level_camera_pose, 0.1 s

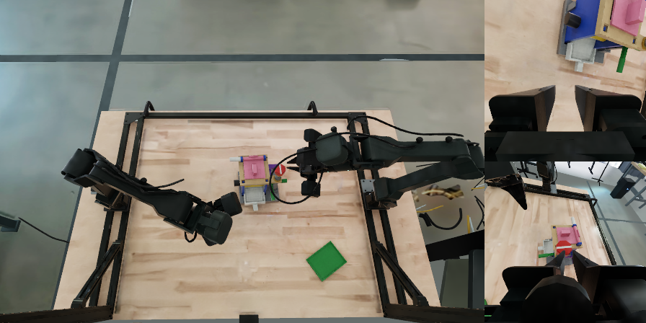R 150 780 347, -70 68 21, 9 -21 97, 11. L -55 864 236, 42 84 35, 84 -50 21, 22. Camera 1027, 1 91 42, 100 -1 0
R538695337430568521509479597011 L486716309542584535584450521022

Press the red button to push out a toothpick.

R536694337430569519512485598010 L486716309542584535584450521023
